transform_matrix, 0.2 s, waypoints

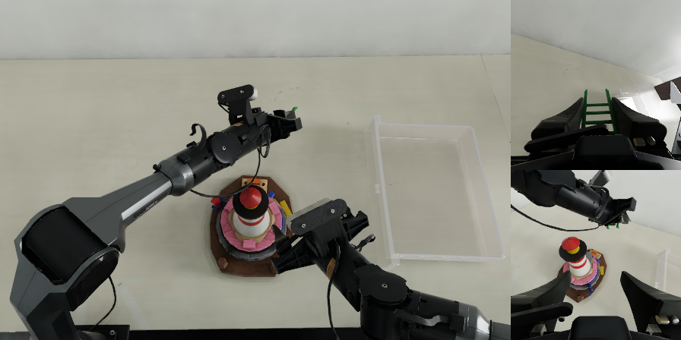R 202 -88 209, 69 34 -64, 45 -89 0, 83. L 430 -65 170, 64 -56 -53, -23 -79 56, 44. Camera 9 -10 834, 42 -1 -91, -1 -100 0
right matrix: 0.570 0.450 0.688 0.202 0.291 -0.893 0.343 -0.088 0.769 0.005 -0.640 0.209; gripper: 0.083
left matrix: 0.735 -0.233 0.637 0.430 0.235 -0.794 -0.562 -0.065 0.636 0.562 -0.528 0.170; gripper: 0.044

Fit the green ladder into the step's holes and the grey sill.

right matrix: 0.570 0.449 0.688 0.202 0.291 -0.893 0.343 -0.088 0.768 0.005 -0.640 0.209; gripper: 0.084
left matrix: 0.797 -0.269 0.540 0.415 0.145 -0.783 -0.605 -0.084 0.586 0.561 -0.585 0.167; gripper: 0.033
